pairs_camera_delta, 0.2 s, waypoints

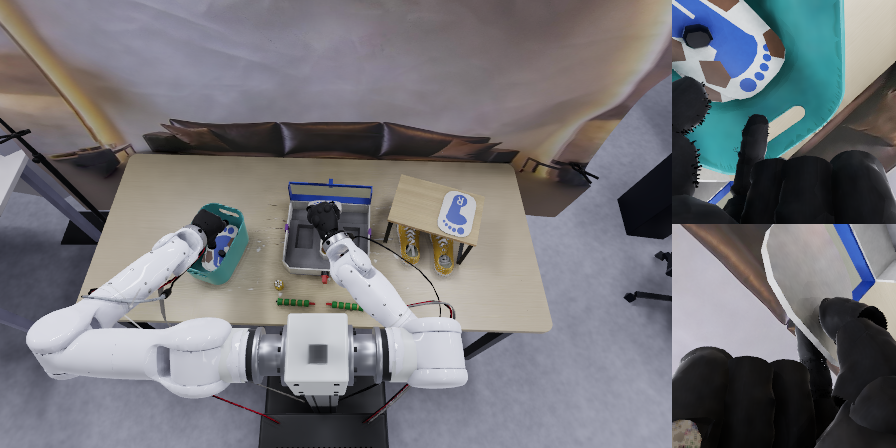R -47 -34 1227, -15 -10 98, 16 98 13, 3, tips -33 -143 189, -15 -146 186, -42 -128 96, -29 -131 86, -8 -124 84. L -397 40 1253, -1 49 87, 10 -87 49, 36, tips -21 130 202, -13 170 188, -28 134 93, -16 135 89, 2 128 78. Camera 1279, 1 -49 -87

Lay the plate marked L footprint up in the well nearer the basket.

R: position x=-26 y=-3 z=+10 rotation rx=-2.6 ry=+0.3 rz=+0.4 grip=-3 thumb thumb_x=+0 thumb_y=+0 thumb_z=+0 index index_x=+0 index_y=+0 index_z=+0 little little_x=+0 little_y=+0 little_z=+0 | L: position x=+0 y=+0 z=+0 rotation rx=-0.2 ry=+0.0 rz=+0.1 grip=+2 thumb thumb_x=+0 thumb_y=+0 thumb_z=+0 index index_x=+1 index_y=-1 index_z=-1
